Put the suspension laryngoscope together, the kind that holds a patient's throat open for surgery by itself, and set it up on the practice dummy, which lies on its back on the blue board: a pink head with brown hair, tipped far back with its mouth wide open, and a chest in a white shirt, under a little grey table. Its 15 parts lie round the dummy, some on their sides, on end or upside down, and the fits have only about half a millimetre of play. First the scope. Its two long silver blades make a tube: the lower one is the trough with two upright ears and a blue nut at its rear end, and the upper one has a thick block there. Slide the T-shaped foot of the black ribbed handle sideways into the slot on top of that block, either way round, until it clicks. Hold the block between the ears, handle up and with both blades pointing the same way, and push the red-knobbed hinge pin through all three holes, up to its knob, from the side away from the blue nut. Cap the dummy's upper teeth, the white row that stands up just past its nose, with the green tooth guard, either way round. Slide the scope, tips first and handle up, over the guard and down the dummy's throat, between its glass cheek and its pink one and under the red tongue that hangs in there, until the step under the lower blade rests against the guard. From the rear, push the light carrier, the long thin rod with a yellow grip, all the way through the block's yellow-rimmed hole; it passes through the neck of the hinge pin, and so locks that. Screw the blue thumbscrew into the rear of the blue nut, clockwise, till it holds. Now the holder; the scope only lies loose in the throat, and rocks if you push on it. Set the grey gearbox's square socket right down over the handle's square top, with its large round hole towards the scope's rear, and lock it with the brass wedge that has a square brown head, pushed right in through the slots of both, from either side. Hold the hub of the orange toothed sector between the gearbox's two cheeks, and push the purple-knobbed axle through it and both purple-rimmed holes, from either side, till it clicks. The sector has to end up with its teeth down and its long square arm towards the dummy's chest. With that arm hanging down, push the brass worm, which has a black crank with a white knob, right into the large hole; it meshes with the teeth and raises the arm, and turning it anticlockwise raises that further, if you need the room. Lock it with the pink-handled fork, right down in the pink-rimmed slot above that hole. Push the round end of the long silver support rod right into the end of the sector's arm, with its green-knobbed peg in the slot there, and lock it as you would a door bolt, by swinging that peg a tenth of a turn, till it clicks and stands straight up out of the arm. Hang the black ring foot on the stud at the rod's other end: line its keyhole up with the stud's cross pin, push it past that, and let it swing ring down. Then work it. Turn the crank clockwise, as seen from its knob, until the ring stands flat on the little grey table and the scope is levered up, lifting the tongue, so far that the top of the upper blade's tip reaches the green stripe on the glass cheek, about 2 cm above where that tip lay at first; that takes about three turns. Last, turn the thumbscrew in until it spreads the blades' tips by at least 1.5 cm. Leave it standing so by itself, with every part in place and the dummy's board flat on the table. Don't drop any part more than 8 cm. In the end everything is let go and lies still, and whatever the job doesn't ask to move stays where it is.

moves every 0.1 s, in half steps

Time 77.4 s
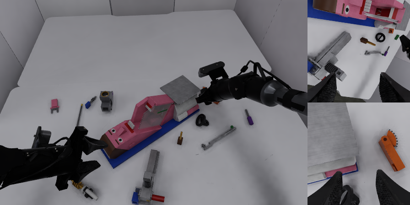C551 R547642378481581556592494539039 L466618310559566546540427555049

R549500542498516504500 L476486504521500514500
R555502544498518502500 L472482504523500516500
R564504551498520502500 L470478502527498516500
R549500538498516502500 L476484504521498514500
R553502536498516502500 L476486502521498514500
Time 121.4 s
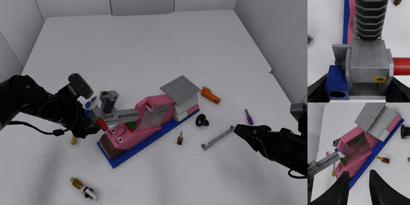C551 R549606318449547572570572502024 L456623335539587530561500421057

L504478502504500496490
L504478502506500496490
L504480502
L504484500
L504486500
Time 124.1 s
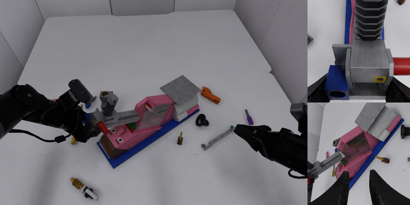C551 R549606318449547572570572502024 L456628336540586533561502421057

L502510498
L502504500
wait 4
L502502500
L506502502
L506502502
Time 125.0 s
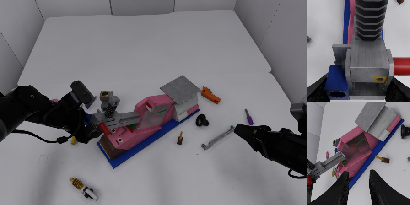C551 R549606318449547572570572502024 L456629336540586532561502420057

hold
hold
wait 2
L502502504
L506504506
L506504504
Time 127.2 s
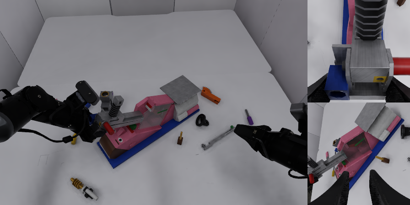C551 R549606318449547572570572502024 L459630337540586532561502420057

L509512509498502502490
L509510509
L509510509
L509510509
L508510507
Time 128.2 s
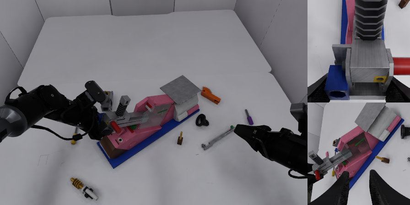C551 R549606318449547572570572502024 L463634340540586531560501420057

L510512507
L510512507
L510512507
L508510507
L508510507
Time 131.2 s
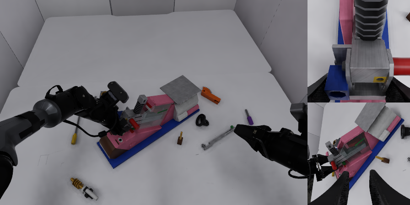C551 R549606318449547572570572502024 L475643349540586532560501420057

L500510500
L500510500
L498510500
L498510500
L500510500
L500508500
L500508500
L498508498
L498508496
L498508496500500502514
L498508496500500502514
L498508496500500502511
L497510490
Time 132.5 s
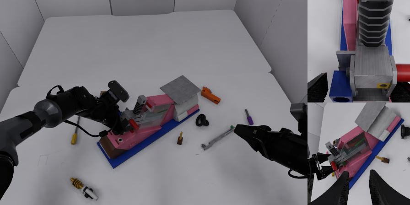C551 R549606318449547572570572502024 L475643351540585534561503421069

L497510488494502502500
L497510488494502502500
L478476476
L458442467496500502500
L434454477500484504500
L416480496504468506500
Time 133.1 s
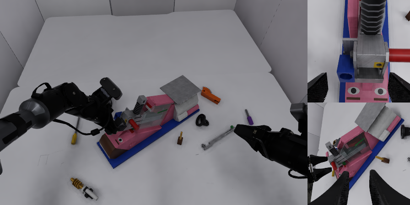C551 R549606318449547572570572502024 L469637347538586535564503423069

L413518511507458509473
L412534519511454509473
L438522517512468507485
L440522517514470505500
L434526519516466505500
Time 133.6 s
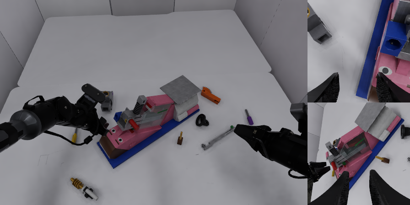C551 R549606318449547572570572502024 L455644350523585547581510442042

L447520514514472503500
L443528512516470503500
L435538509516468503500
L445532508514472503500
L442536502516472501500
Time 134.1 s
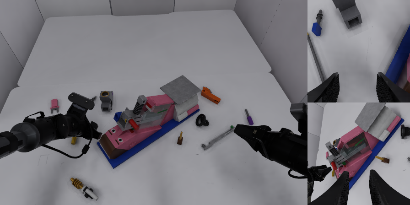C551 R549606318449547572570572502024 L444651351510581558591516462042

L436542499520468500500
L448534498516476499500
L447534490520474498500
L443534482524472496500
L457524485520478496500
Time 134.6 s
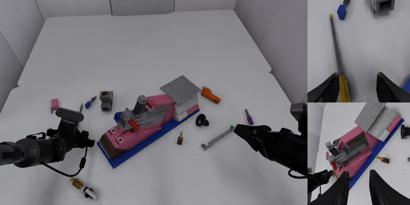C551 R549606318449547572570572502024 L434659349499572569597518482042

L462522477521480492500
L466518473523482490500
L472514476521484490500
L480508474519486487500
L486502475519488487500
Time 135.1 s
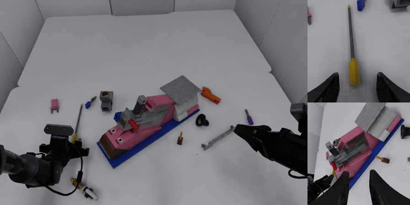C551 R549606318449547572570572502024 L429663343495563577599513496042

L488500473517490487500
L490500477515492489500
L491498483511494491500
L494502496511496491500
L494508504511496491500
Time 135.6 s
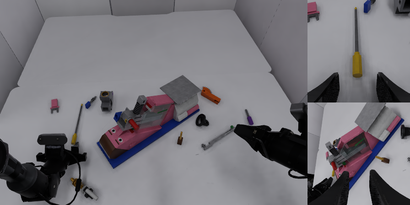C551 R549606318449547572570572502024 L428663340495557582600506502042

L495512508511496489500
L495512508511496489500
L495506508509496493500
L496500506506498496500
L496496504
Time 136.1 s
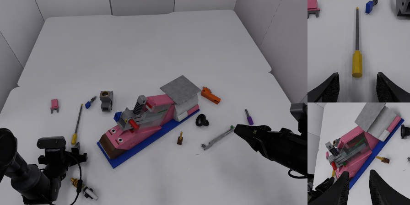C551 R549606318449547572570572502024 L427666341497553585600500504042

L496494504
L496494504
L496496504
L498496502
hold
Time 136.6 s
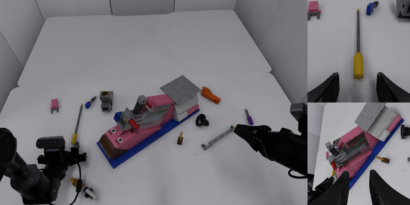C551 R549606318449547572570572502024 L427665341496552585600500504042

hold
hold
hold
L499508514
L498512526
L500516532
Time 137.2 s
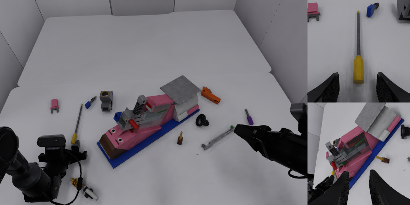C551 R549606318449547572570572502024 L427666344496551586600500504042

L500512522
L501514516
L501516512
L499516514
L499516514
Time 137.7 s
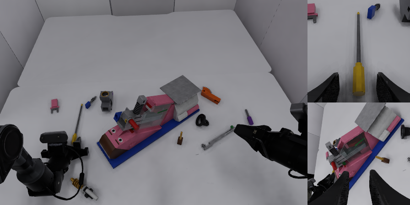C551 R549606318449547572570572502024 L427667348496551586600500504042

L501516514
L501514514
L501512510
L500510506
L500508502
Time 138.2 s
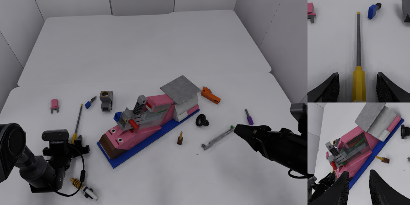C551 R549606318449547572570572502024 L427669350496551586600500504042

L500506500498500500460
L500506498498500500460
L500504498498500500473
L500504500498500500487
L502504500498500500487
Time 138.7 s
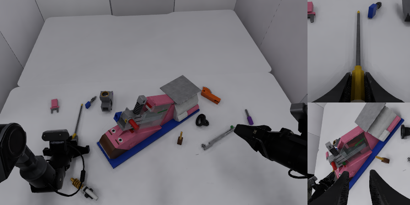C551 R549606318449547572570572502024 L427669350496551586600500504013

L502504500498500500487
L500504498
hold
hold
L500502498
L500502498
L500504498
L500502498
hold
L500502498
L500502498
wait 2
L496466496498500504490
L492430495496500506490
L480422494488504519490
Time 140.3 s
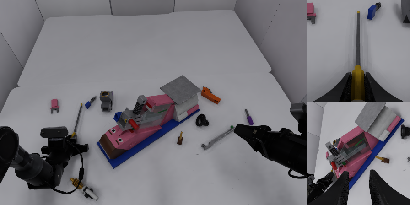C551 R549606318449547572570572502024 L426665350496556583600502503013

L470424496488508531490
L466436495485512539490
L466438497485514539490
L472436496485516537490
L476434494485520535490
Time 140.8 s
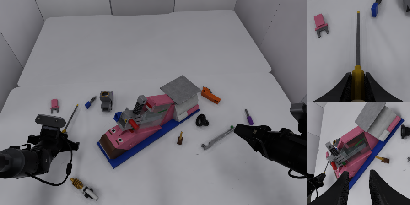C551 R549606318449547572570572502024 L421655346491567573596525490013

L485432489484524531490
L489430485484528529490
L500426480486532525490
L508424477488536521490
L516422473491538515490
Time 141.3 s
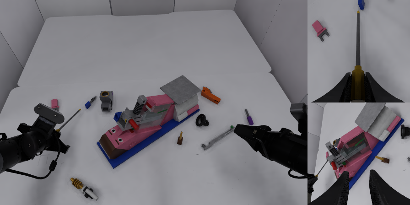C551 R549606318449547572570572502024 L422644340494577563586536463013

L522422470493540513490
L531420468495544510490
L535420469499542508490
L539422467501544508490
L541422465506544506490
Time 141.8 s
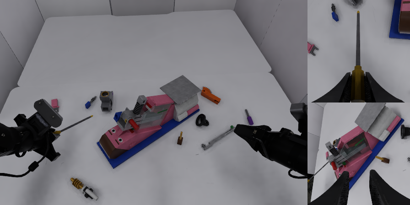C551 R549606318449547572570572502024 L429631330509582557567537436013

L545424463508544505490
L547424464510546503490
L551426464512546503490
L553430464514546503490
L547450484514532501490
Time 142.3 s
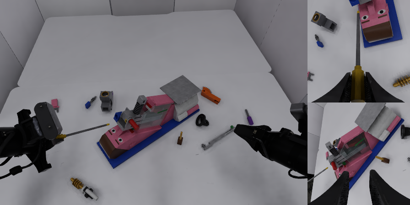C551 R549606318449547572570572502024 L439619321526581552542539418013

L540470501512520501490
L531482514510510501490
L525484518510506499490
L519484519510502499490
L516488521510500501490
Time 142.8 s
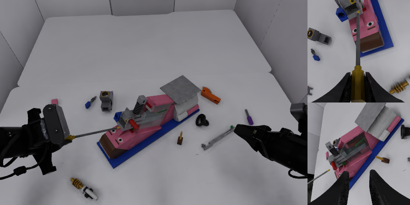C551 R549606318449547572570572502024 L445618320531580551534540415013

L516488523510500501490
L514490523510500501490
L508488523510500501490
L502486520510498501490
L500486520510498501490
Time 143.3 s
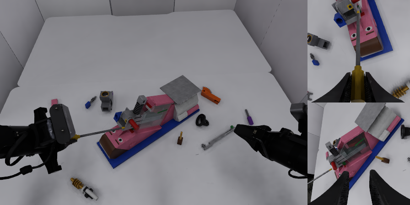C551 R549606318449547572570572502024 L447618320532580550533541415014

L499486518510498501490
L499486518510496501490
L499486518510496501490
L499488516508498501490
L499492510
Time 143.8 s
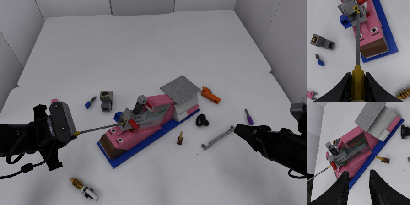C551 R549606318449547572570572502024 L447617322531579554533544417014

L500496504
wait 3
L504502504
L510506507
L510504507
L504502504
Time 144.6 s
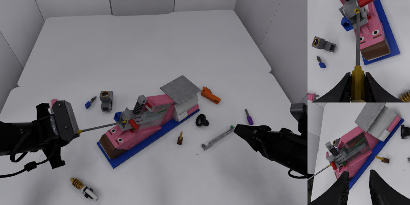C551 R549606318449547572570572502024 L448617323531578554533545417014

hold
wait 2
L502502504
L506506506
L506504504
L502502502
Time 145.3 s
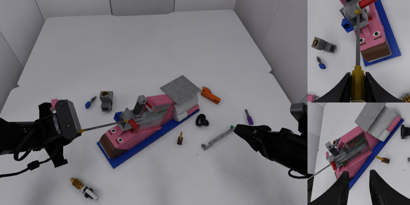C551 R549606318449547572570572502024 L449618324531578554533544417014

hold
hold
L504504504
L508508507
L510508507
L510508507
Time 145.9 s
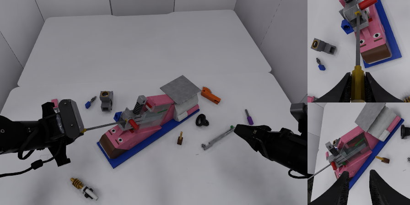C551 R549606318449547572570572502024 L450619325531578554533544417014

L509508509
L510508507
L509508509
L509508509
L508508507
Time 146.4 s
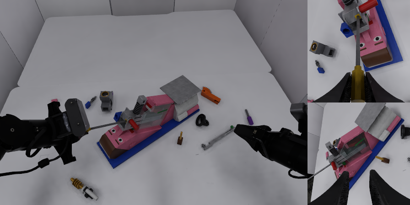C551 R549606318449547572570572502024 L453620327531578554533544417014

L508508507
L509508509
L510508507
L509508509
L509508509
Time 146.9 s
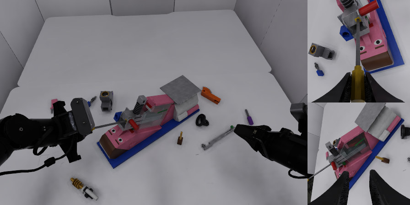C551 R549606318449547572570572502024 L455622329531578554533544417014

L508508507
L508508507
L509508509
L509508509
L509508509
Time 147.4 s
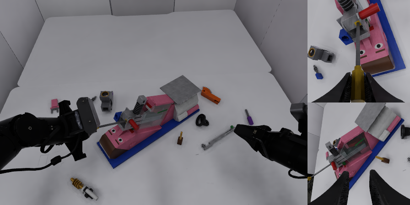C551 R549606318449547572570572502024 L457623330531578554533544417014

L509508509
L508508507
L508508507
L509508509
L508508507
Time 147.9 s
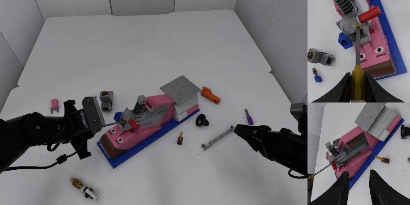C551 R549606318449547572570572502024 L460625332531578554533544417014

L507508509
L509508509
L507506509
L508506507
L510508507
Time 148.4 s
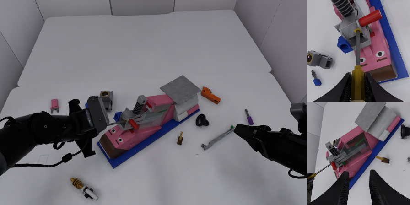C551 R549606318449547572570572502024 L462626334531578554533544417014

L510508507502500500490
L509508509
L509508509
L507506509
L509506509
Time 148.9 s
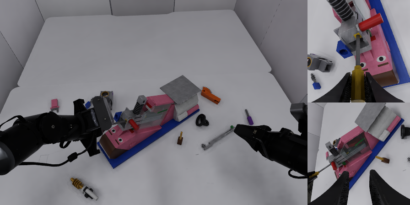C551 R549606318449547572570572502024 L464628335531578554533544417014

L509508509
L510506507
L510506507
L509506509
L507506509
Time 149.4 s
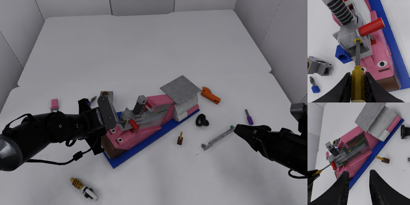C551 R549606318449547572570572502024 L466629337531578554533544417014

L509508509
L509508509
L507506509
L507506509
L509508509
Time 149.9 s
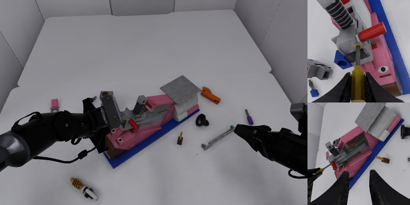C551 R549606318449547572570572502024 L468630339531578554533544417014

L508506507
L507506509
L509508509
L509508509
L509506509
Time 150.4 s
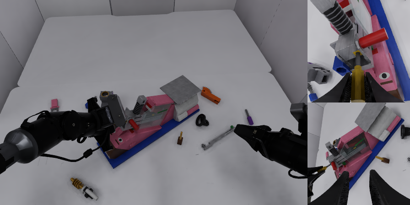C551 R549606318449547572570572502024 L471632340531578554533544417014

L509506509
L508506507
L507506509
L509506509
L509506509
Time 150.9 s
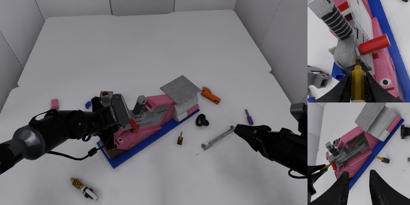C551 R549606318449547572570572502024 L473633342531578554533544417014

L509506509
L509508509
L507506509
L504504504
hold
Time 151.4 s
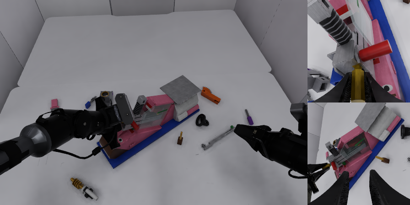C551 R549606318449547572570572502024 L474634343531578554533544417014

hold
hold
hold
L502502502
L502502502500500498490
hold
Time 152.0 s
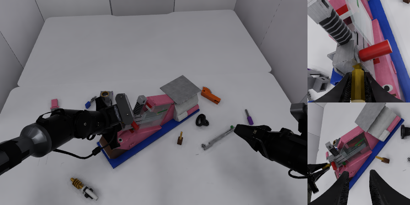C551 R549606318449547572570572502024 L474634343531578554533545417014

hold
hold
hold
L500502502
hold
hold
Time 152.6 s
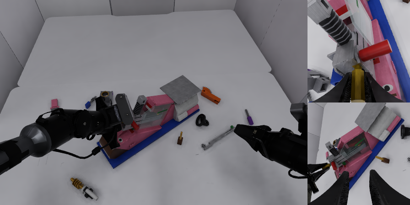C551 R549606318449547572570572502024 L474634343531578554532545417014

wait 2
L498502500
L498502496
L498502498498500500514
L498502498498500500514
L498502498498498498511
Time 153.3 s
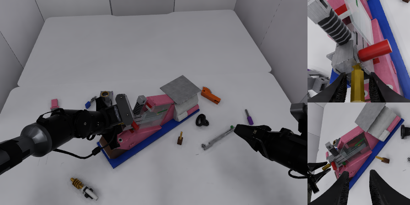C551 R549606318449547572570572502024 L474635343531578554532545416026

hold
L498498496
L498500496
L496500496
L486472479498500502500
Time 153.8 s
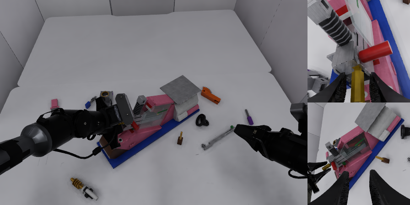C551 R549606318449547572570572502024 L475634343532578554533544417026

L473446462
L457430483494490496500
L445428512491480487500
L446452544489472481511
L453470561490470477511
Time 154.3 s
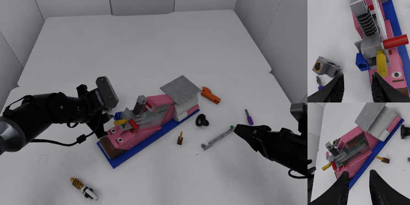C551 R549606318449547572570572502024 L465621346531577556545540420034

L470488550491478481505
L472514548489480483500
L468528554487478483500
L468530554489480485500
L464538553489480485500
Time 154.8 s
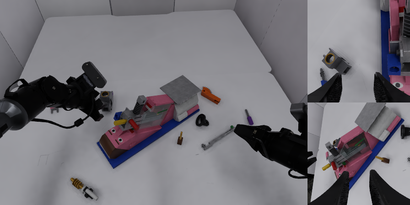C551 R549606318449547572570572502024 L458625357530577556562528427036

L462544551489480485500
L462546551489480485500
L458550549491480485500
L454554547491478487500
L455552543493480487500
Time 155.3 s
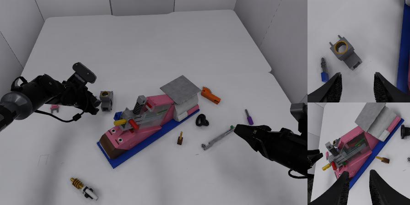C551 R549606318449547572570572502024 L449636367530578554575516436036

L453554542493478487500
L451554540495478488500
L451552538495480490500
L447554536495480490500
L449554534495480490500
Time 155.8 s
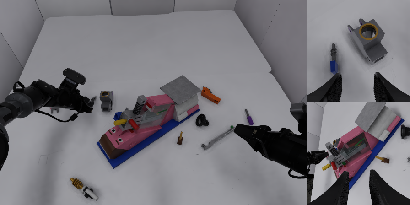C551 R549606318449547572570572502024 L439648374528579555585506448036

L452550530497480492500
L466536521498486494500
L478528522498490496500
L486526523500494496500
L490524523500494496500
